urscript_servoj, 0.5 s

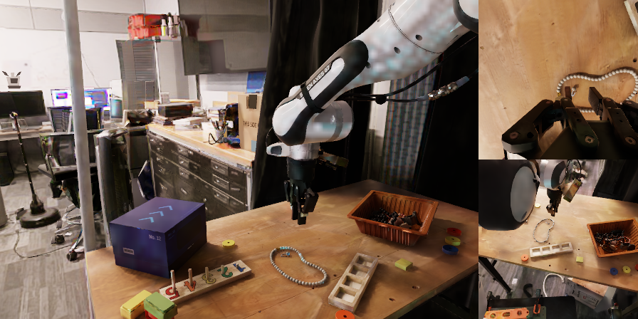R joints -15 19 -2 -111 4 129 -86, 587 -169 101, 0 3 -100, -91 41 2, 25. Camera 128 478 466, 70 -67 -25, -69 -72 -3
servoj([-0.2657, 0.3239, -0.0290, -1.9457, 0.0700, 2.2564, -1.4967])
rq_move(176)

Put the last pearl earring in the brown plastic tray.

servoj([-0.2056, 0.3586, -0.0305, -1.9806, 0.0342, 2.3356, -1.3532])
rq_move(177)
